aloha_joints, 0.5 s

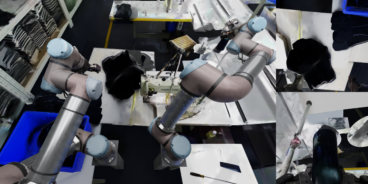R joints 44 -66 71 -133 -65 -27, 723 -633 503, 70 -12 -71, 17 99 0, 53. L joints 72 -127 113 -102 -82 -16, 368 291 516, 46 0 -89, -2 100 -1, 87. Camera -157 5 1097, 55 1 -83, 1 -100 0
[1.264, -2.213, 1.964, -1.773, -1.433, -0.285, 1.00, 0.760, -1.159, 1.237, -2.316, -1.134, -0.476, 0.60]

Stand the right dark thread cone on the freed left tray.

[1.264, -2.213, 1.964, -1.773, -1.433, -0.285, 1.00, 0.760, -1.165, 1.136, -2.212, -1.134, -0.476, 0.14]
